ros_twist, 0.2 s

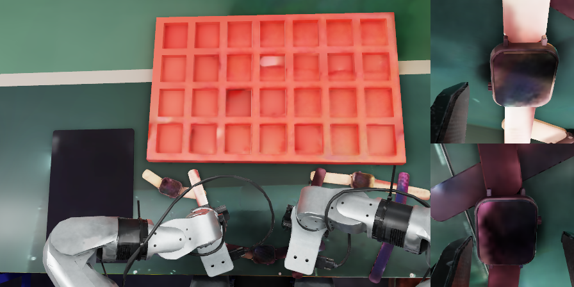R 183 -82 28, -18 6 -98, 27 96 0, 46. L 203 98 26, 13 4 -99, -32 95 0, 54. Camera 158 9 845, 24 9 -97, 0 -100 -9

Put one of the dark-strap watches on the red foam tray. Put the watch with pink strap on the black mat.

right_twist: {linear: {x: -0.001, y: 0.000, z: -0.022}, angular: {x: 0.00, y: 0.00, z: 0.00}}
right_gripper: {position: 0.046}
left_twist: {linear: {x: 0.004, y: 0.004, z: -0.018}, angular: {x: 0.00, y: 0.00, z: 0.00}}
left_gripper: {position: 0.053}
